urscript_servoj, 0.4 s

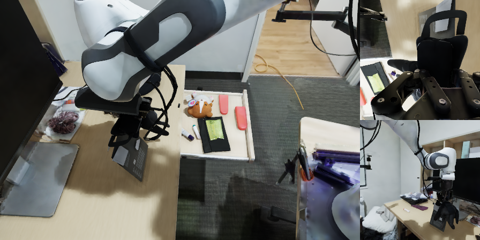R joints 9 27 -14 -107 9 132 73, 629 -42 194, -3 1 -100, 99 14 -3, 37. Camera 371 316 723, 19 -59 -78, -95 -31 0
servoj([0.1599, 0.4647, -0.2472, -1.8658, 0.1565, 2.2987, 1.2818])
rq_move(149)

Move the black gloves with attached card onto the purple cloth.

servoj([0.1188, 0.4145, -0.1514, -1.9176, 0.0731, 2.3389, 0.7366])
rq_move(254)
